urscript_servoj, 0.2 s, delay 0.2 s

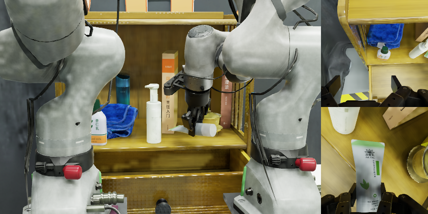R joints -13 8 18 -150 -97 173 50, 444 -126 62, 40 -5 -91, 69 -65 34, 43. L joints 4 -64 5 -161 1 126 9, 351 274 391, 49 0 -87, -5 -100 -2, 88. Camera -813 103 416, 97 -9 -22, -9 -100 0
servoj([-0.2269, 0.1411, 0.3138, -2.6117, -1.6953, 3.0202, 0.8732]) # right
rq_move(132) # right
servoj([0.0691, -1.1162, 0.0861, -2.8184, 0.0253, 2.2054, 0.1502]) # left
rq_move(0) # left

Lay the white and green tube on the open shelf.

servoj([-0.2595, 0.3019, 0.2856, -2.4283, -1.8755, 3.0734, 0.7802]) # right
rq_move(246) # right
